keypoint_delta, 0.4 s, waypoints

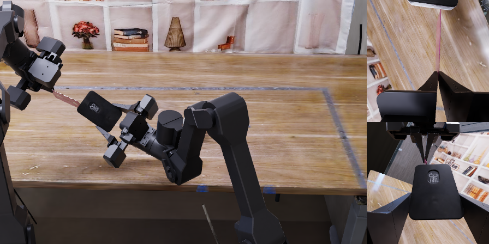R -186 690 1013, -84 -17 51, 53 -49 70, 60. L -329 631 1058, 29 86 42, -46 51 -73, 0. Camera 855, 0 57 82, 100 0 0

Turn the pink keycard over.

R501500501511465505489535493 L513489514497498507502497503
